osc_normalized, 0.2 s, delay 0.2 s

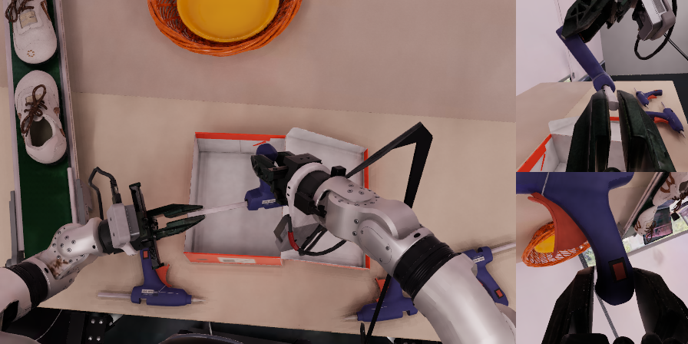R 339 -5 278, 51 61 -61, -41 79 45, 28. L 263 79 234, 36 -92 14, -92 -38 -13, 6. Camera 78 -32 1002, 32 5 -95, 14 -99 0

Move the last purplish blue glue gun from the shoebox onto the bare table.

[0.004, -0.003, 0.001, -0.002, 0.000, -0.003, 1.00, -0.001, 0.004, 0.002, 0.000, 0.000, 0.000, 1.00]
